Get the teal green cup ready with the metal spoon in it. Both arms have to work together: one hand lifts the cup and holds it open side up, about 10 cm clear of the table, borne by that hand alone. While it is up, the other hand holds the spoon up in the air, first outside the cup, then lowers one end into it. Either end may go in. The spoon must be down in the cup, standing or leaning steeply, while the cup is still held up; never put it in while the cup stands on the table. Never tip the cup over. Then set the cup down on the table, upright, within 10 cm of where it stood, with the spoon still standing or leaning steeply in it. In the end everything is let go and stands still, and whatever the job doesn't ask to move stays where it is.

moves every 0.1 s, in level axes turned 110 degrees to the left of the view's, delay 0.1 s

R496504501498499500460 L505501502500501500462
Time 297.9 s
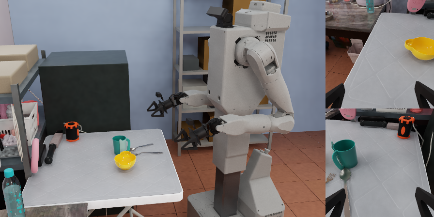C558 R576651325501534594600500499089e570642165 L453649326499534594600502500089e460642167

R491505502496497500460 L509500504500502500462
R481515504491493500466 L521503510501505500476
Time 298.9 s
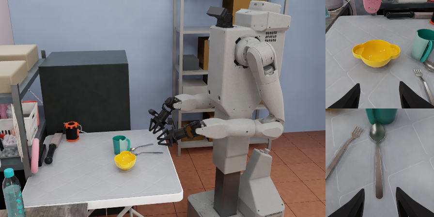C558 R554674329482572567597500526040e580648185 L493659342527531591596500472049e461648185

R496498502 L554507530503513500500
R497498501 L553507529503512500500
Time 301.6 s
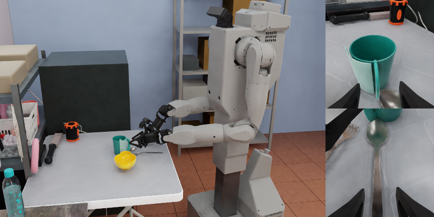C558 R552687339482573566596499528040e581650196 L537676367554526580583500444049e467650222

R497515500e504500501 L503506512
R497511499e505499500 L504503507
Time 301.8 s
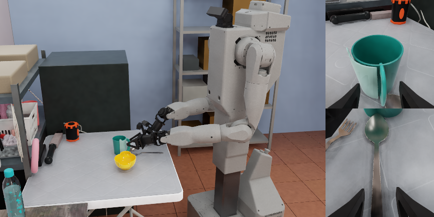C558 R551691339481573566596500528040e581650197 L537677370554526580583500444049e468650226

R498509499 L501502503500499500460e493499506
R502508500 L499502501500499500460e490500505
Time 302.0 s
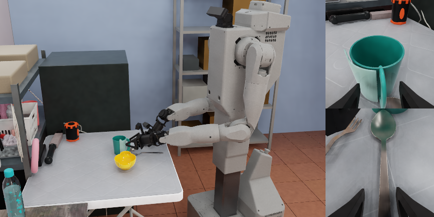C558 R550693339480573565596501529040e581650197 L539677371553526581584499445035e469650227

R502506501 L497502501500501501464
R501505500 L488505503500500502485
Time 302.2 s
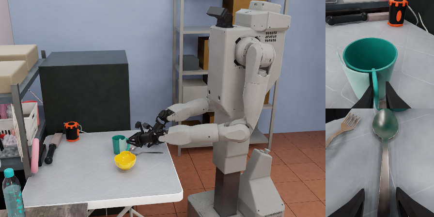C558 R550694339480573566596500529040e582650197 L542677370555525580583498444010e469650228

R501505500500499500460 L487505503
R502504499500499500460 L490504502
